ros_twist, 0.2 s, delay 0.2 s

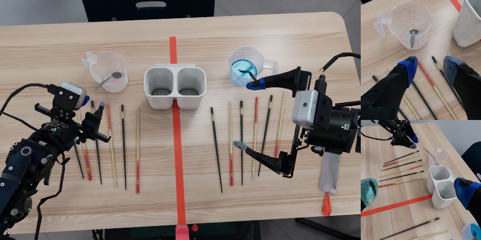R 273 -106 315, 32 90 -31, 95 -30 11, 91. L 366 185 152, 73 -34 -59, -45 -89 -4, 32. Camera 140 7 754, 28 -2 -96, -5 -100 1

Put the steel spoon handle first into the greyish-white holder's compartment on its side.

right_twist: {linear: {x: 0.000, y: 0.000, z: 0.000}, angular: {x: 0.00, y: 0.00, z: 0.00}}
right_gripper: {position: 0.091}
left_twist: {linear: {x: 0.023, y: 0.011, z: -0.018}, angular: {x: -0.02, y: 0.04, z: 0.16}}
left_gripper: {position: 0.032}
